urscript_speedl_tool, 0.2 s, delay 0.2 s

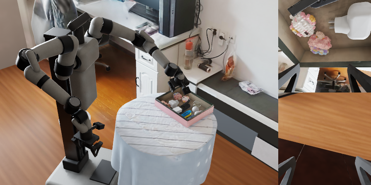R -238 1070 1084, -1 100 0, 84 1 -54, 89. L 244 1142 1710, -2 94 35, -90 14 -41, 74. Camera 1249, 0 56 83, 100 0 0

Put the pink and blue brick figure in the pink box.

speedl(in_tool([0.000, 0.000, 0.000, 0.00, 0.00, 0.00]), a=5) # right
rq_move(2) # right
speedl(in_tool([-0.026, 0.040, -0.077, -0.01, -0.01, 0.00]), a=5) # left
rq_move(0) # left
